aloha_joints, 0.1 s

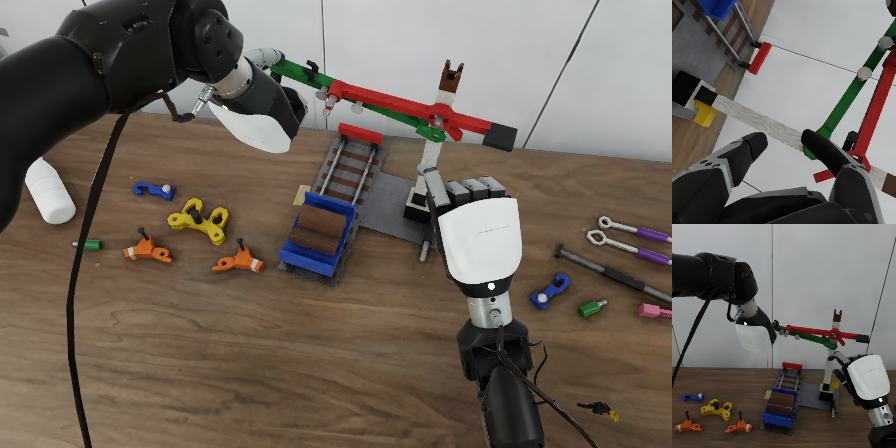R joints -18 -12 12 5 -83 -1 -28, 536 -117 198, 89 27 -37, 25 39 88, 28, tips -9 131 178, -6 180 172, -12 129 110, -34 125 105, -51 127 109. L joints -108 22 -131 43 119 -1 55, 650 86 260, 98 -13 -13, -11 17 -98, 12, tips 50 141 167, 47 175 162, 41 132 105, 62 128 97, 78 128 96. Camera 170 -50 759, 46 6 -88, 12 -99 -1
[-1.892, 0.376, -2.295, 0.754, 2.080, -0.011, 0.966, 0.12, 0.050, 0.141, 0.167, 0.047, 0.175, 0.162, 0.041, 0.132, 0.105, 0.062, 0.128, 0.097, 0.078, 0.128, 0.096, -0.320, -0.204, 0.201, 0.081, -1.457, -0.025, -0.492, 0.28, -0.009, 0.131, 0.178, -0.006, 0.180, 0.172, -0.012, 0.129, 0.110, -0.034, 0.125, 0.105, -0.051, 0.127, 0.109]

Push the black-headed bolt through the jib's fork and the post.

[-1.892, 0.376, -2.295, 0.754, 2.080, -0.011, 0.966, 0.00, 0.050, 0.141, 0.167, 0.047, 0.174, 0.162, 0.041, 0.132, 0.105, 0.062, 0.128, 0.097, 0.078, 0.128, 0.096, -0.352, -0.307, 0.231, 0.081, -1.479, -0.103, -0.434, 0.33, -0.009, 0.131, 0.178, -0.006, 0.180, 0.172, -0.012, 0.129, 0.110, -0.034, 0.125, 0.105, -0.051, 0.127, 0.109]
